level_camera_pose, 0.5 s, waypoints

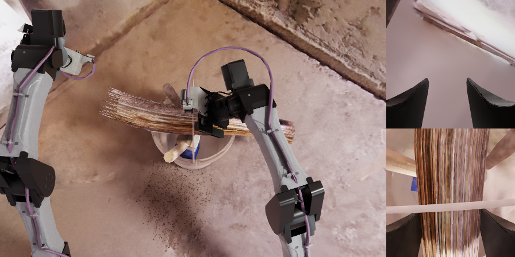R 28 856 458, -69 71 15, 4 -17 99, 67. L -447 697 607, -58 55 60, -32 53 -79, 50. Camera 1039, 0 89 45, 100 0 0
R507714365431571515504483599067 L388674402442555560468553421050

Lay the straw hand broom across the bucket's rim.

R507714365431571515504483599087 L388674402442555560468552421050
